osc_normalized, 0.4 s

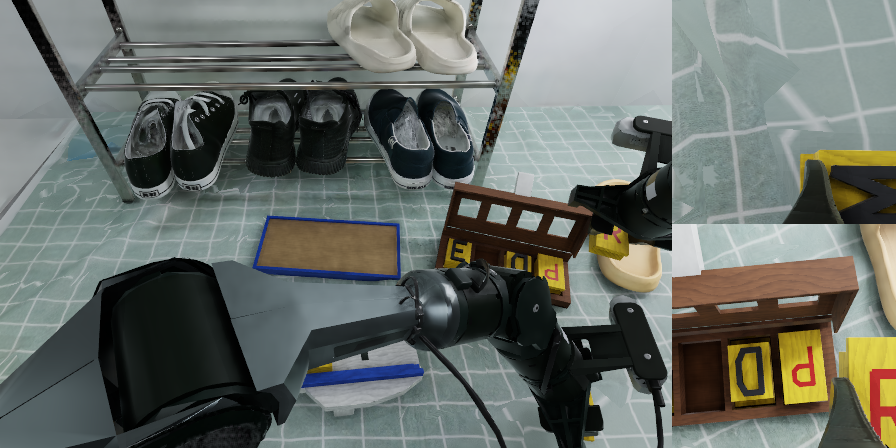R 347 -308 154, 46 -20 -87, -40 -92 0, 36. L 173 -234 58, -9 -60 -80, -99 17 -1, 47. Camera 2 35 527, 69 0 -72, -1 -100 0

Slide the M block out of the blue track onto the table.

[-0.001, 0.001, 0.002, 0.000, 0.000, 0.000, 0.46, -0.081, -0.123, -0.035, -0.004, 0.000, -0.071, 0.24]
